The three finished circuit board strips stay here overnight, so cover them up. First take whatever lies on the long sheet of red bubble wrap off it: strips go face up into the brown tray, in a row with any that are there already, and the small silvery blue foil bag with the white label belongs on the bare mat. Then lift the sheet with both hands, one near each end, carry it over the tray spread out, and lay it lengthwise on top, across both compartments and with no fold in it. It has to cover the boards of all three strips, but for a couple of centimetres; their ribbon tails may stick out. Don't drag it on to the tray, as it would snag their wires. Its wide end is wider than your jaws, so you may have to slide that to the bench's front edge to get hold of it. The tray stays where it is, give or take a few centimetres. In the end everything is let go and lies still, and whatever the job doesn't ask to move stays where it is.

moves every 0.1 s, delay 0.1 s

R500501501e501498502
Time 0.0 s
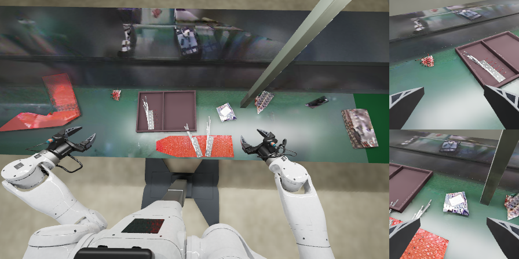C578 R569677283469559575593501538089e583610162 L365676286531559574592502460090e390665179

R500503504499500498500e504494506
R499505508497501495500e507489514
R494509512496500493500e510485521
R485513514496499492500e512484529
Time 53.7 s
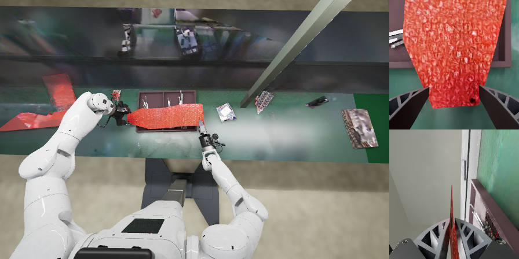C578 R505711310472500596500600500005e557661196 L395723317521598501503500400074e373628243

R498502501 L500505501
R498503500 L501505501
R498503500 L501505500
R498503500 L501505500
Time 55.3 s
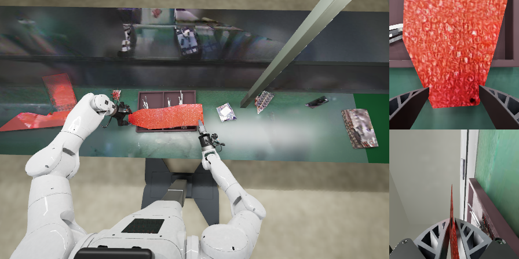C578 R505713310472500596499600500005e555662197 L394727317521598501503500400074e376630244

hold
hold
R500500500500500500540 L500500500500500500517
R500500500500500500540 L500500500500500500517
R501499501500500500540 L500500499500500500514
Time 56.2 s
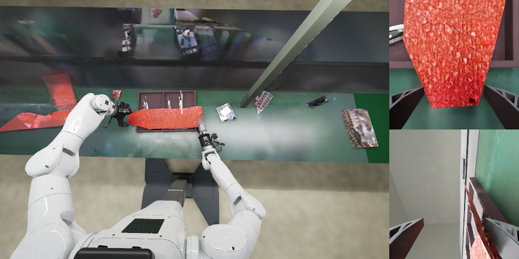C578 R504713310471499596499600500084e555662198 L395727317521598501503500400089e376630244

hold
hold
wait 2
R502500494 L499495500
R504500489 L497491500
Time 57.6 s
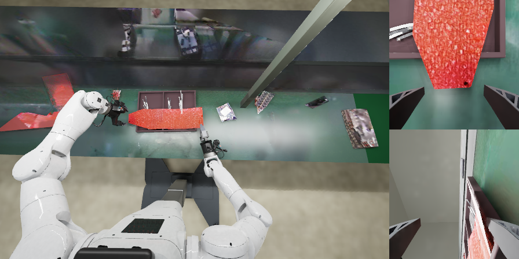C578 R507713300471500596500600500089e561658191 L391718316521598501503500400089e370625242

R508482476 L488475501
R508472476 L488473502
R506464481 L491475502
R504467490 L496480501
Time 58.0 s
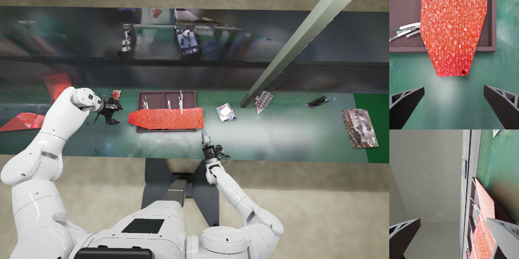C578 R510705291471500596500600500089e568652185 L386709316521598501503500400089e367622241

R501474495 L499484501
R500486498 L501491501
R501496499 L500496501
hold
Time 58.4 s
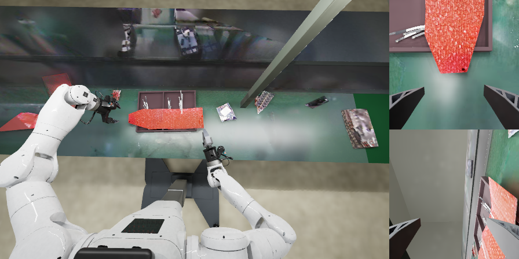C578 R511696289471499596500600501089e573646184 L386705317521598501503500400089e365620240

hold
hold
hold
hold
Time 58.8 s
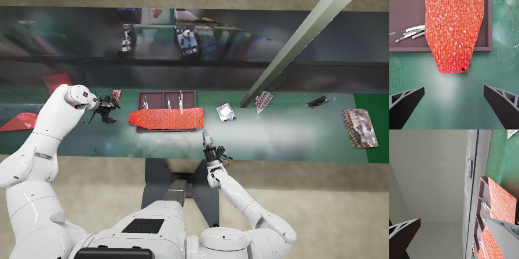C578 R511697289471500596500600500089e573646184 L386704317521598501503500400089e365620240

hold
hold
hold
hold
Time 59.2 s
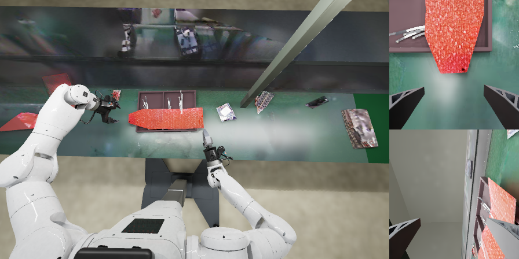C578 R511697289471500596500600500089e573646183 L386704317521598501503500400089e365620240

hold
hold
hold
hold
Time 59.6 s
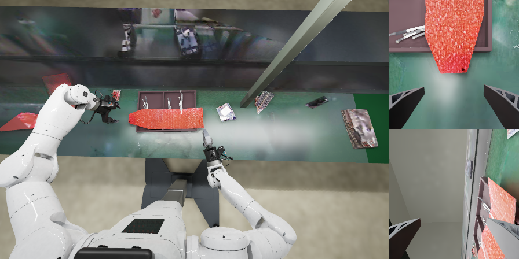C578 R511697289471500596500600500089e573646183 L386704317521598501503500400089e365620240

done
